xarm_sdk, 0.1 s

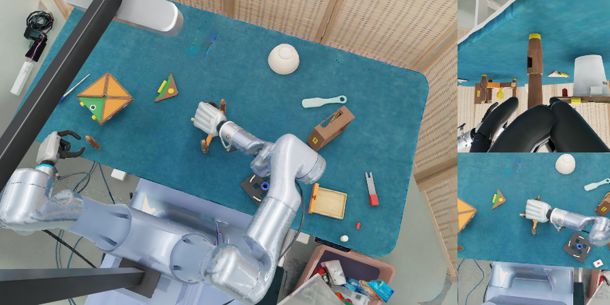R 420 8 113, 18 -1 -98, 3 100 0, 32, tips -22 89 119, -41 114 146, -39 76 93, -50 75 74, -64 75 60. L 205 390 89, 65 -58 -50, 67 75 0, 33, tips 12 93 123, 34 117 149, 30 72 85, 43 78 70, 57 75 56. Camera 7 -193 1224, 28 10 -95, 34 -94 0
right.set_servo_cartesian([419.6, 8.3, 113.1, -180.0, 10.2, 178.4])
right.set_gripper_position(253)
right.move_thumb(-21.6, 89.3, 118.8)
right.move_index(-41.2, 114.2, 145.6)
right.move_middle(-39.1, 75.8, 92.5)
right.move_ring(-50.4, 75.3, 73.7)
right.move_little(-64.1, 74.9, 59.6)
left.set_servo_cartesian([204.6, 390.1, 89.0, 179.7, 60.1, 137.9])
left.set_gripper_position(263)
left.move_thumb(11.7, 93.0, 122.6)
left.move_index(34.0, 117.4, 149.2)
left.move_middle(29.7, 71.6, 85.2)
left.move_ring(42.6, 78.5, 69.8)
left.move_little(56.5, 74.9, 56.3)

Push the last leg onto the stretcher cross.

right.set_servo_cartesian([420.3, 8.6, 100.3, -180.0, 10.1, 178.4])
right.set_gripper_position(294)
right.move_thumb(-21.6, 89.4, 118.7)
right.move_index(-41.2, 113.9, 145.5)
left.set_servo_cartesian([213.9, 382.3, 82.9, 179.7, 60.2, 137.5])
left.set_gripper_position(311)
left.move_thumb(11.6, 93.2, 122.3)
left.move_index(34.0, 117.0, 149.1)
left.move_ring(42.5, 78.5, 69.7)
